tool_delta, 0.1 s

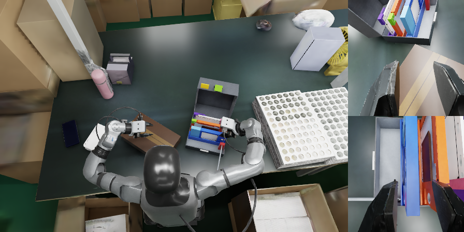R 216 956 425, -57 79 21, 26 -7 96, 36. L -127 882 404, 82 55 19, 2 30 -95, 36. Camera 1120, -2 88 47, 100 2 0

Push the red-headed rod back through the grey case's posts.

R512499495496525500501 L500500500500500500501
